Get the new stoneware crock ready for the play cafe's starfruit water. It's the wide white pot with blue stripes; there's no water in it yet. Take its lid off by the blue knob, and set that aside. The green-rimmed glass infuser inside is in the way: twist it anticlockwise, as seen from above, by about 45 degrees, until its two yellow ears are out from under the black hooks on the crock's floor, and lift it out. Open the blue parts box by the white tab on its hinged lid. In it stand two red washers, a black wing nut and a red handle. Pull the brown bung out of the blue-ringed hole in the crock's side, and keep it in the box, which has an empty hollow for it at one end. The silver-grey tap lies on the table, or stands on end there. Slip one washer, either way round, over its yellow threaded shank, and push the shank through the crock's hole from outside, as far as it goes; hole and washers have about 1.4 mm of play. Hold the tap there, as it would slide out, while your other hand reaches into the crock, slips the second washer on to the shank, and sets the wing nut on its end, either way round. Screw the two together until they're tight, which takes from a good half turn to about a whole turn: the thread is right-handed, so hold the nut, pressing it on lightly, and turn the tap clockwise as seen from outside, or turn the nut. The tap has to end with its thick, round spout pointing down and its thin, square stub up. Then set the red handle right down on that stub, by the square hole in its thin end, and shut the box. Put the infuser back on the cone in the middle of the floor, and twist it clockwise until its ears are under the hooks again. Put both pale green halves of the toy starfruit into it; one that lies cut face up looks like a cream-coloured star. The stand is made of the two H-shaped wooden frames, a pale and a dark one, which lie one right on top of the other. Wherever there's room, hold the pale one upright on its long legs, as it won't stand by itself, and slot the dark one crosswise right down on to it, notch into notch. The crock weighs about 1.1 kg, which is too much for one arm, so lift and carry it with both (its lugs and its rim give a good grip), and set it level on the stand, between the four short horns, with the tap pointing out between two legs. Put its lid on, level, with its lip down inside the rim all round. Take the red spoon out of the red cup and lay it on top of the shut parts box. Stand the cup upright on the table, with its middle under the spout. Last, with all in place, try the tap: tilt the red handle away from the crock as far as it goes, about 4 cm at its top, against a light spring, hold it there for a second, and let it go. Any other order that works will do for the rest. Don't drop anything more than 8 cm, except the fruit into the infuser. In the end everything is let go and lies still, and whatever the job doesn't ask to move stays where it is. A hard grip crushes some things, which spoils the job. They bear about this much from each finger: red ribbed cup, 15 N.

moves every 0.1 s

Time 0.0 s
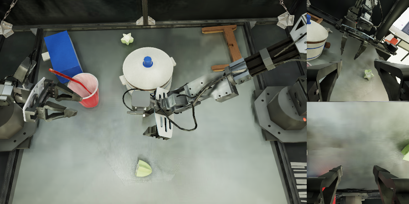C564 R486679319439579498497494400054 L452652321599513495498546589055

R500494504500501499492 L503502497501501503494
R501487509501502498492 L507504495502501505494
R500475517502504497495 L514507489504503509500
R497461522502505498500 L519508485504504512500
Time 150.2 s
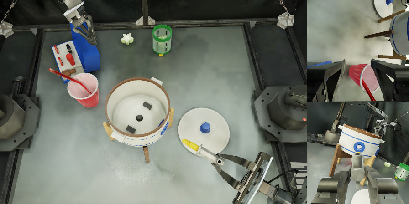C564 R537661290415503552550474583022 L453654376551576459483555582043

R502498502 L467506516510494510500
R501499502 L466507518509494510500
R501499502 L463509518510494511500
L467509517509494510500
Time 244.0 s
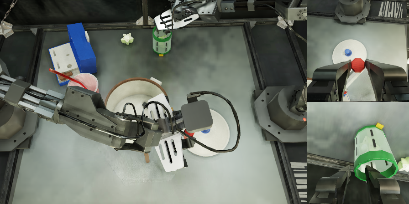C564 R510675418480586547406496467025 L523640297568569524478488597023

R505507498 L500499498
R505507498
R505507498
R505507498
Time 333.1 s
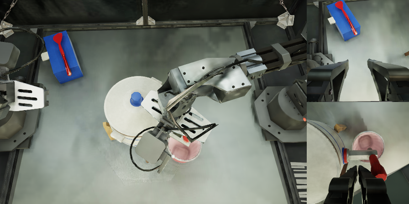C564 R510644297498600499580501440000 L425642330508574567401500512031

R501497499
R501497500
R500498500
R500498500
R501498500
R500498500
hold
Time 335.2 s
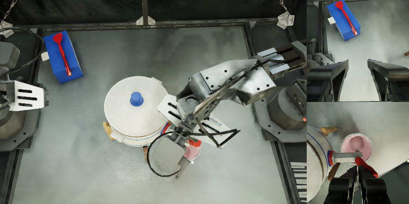C564 R518644294497600498579501439000 L425642330508574567401500512031

R507503491
R507504491
R506503492
R504502493
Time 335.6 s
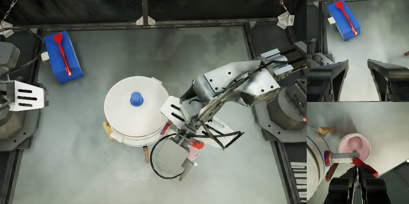C564 R519644293497600498579501439000 L425642330508574567401500512031

R503502493
R503502493
R503502493
R503502493
R502502494
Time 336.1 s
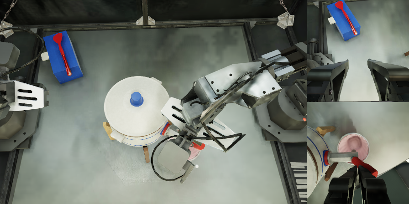C564 R520644292497600498580501440000 L425642330508574567401500512031

R501502496
R501501498
R500502499
hold
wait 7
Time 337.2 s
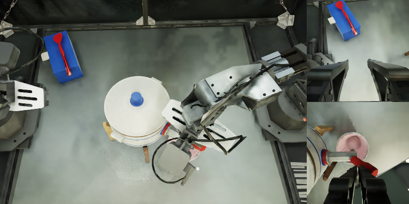C564 R520645291497600498580501440000 L425642330508574567401500512031

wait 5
R499499501
R498499501
R494498505
R489496508
R482495513
R477494516
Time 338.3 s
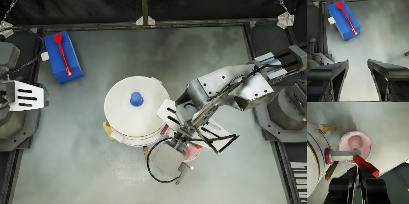C564 R517645292498600499580500441000 L425642330508574567401500512031

R478488518
R481482516
R486474513
R491469510
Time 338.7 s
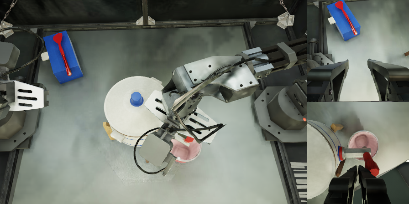C564 R512640295499600498580500441000 L425642330508574567401500512031

R501469504500499502500
R510471500500497502500
R520475493500494502500
R528473486499491503500
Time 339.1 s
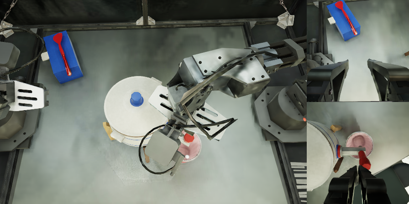C564 R516633293500600498583499444000 L425642330508574567401500512031

R530476484499490503500
R529481486500491502500
R525485489500493502500
R522487492500494502500
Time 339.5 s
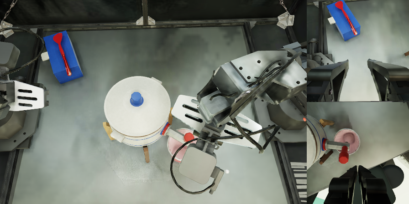C564 R526627286499600498588500453000 L425642330508574567401500512031

R518489495500495502500
R514491498500496501500
R510493500
R508493501
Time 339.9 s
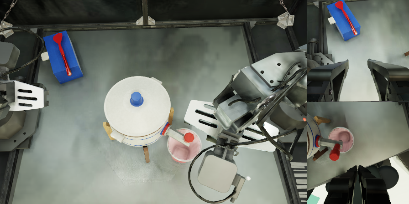C564 R531626284499600498591500457000 L425642330508574567401500512031

R507493501500499501500
R507493501500498501500
R508494501
R508494501500498502500
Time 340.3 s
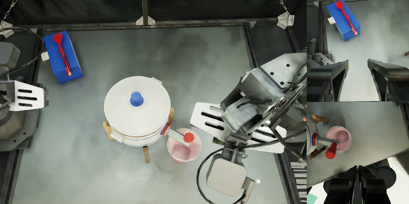C564 R534625282499600497592500460000 L425642330508574567401500512031

R506494501
R504495502
R501496504
R500496505
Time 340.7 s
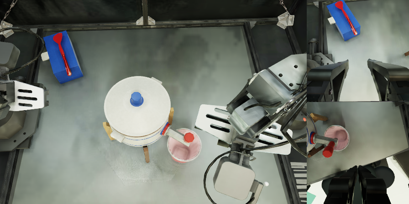C564 R535624282499600497592500461000 L425642330508574567401500512031

R500496505
R500496505
R500496505
R500497505
R499499504
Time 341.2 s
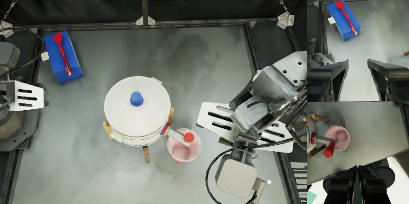C564 R535623282498600497592501461000 L425642330508574567401500512031

R499499502
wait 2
R499500501500500500535
R499500501500500500535
R499500501500501500525
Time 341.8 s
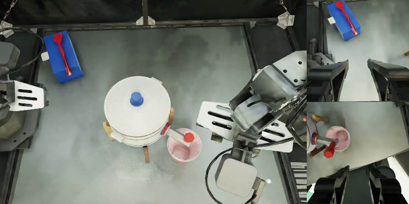C564 R535623282497600497592501461031 L425642330508574567401500512031

R500500500500500500507
R500500500
hold
hold
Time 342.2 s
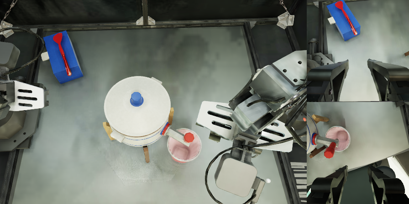C564 R535623282497600497592501461035 L425642330508574567401500512031

hold
hold
hold
hold
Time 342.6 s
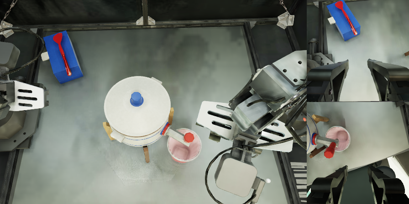C564 R535623282497600497592501461035 L425642330508574567401500512031

hold
hold
hold
hold
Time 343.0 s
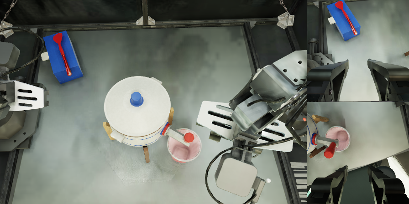C564 R535623283497600497592501461035 L425642330508574567401500512031

done
